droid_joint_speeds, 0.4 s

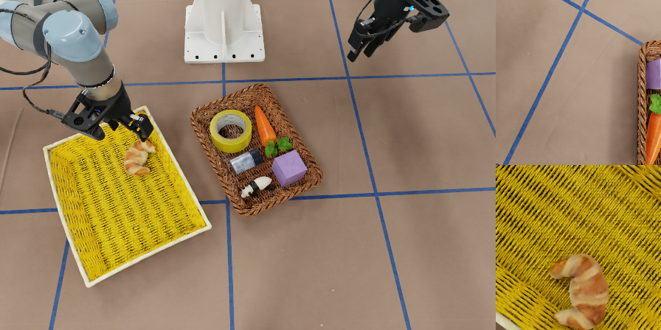R joints 39 -65 107 -95 115 87, 446 -243 114, 0 0 -100, -45 -89 0, 81. L joints -39 -88 -135 -101 -116 -94, 335 322 238, 10 -21 -97, 42 -87 24, 56. Camera 872 2 803, -42 5 -90, 7 100 3

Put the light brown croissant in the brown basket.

[0.04, 0.02, -0.17, 0.13, 0.04, 0.00, 0.08, 0.00, 0.00, 0.00, 0.00, 0.00, 0.00, 0.37]
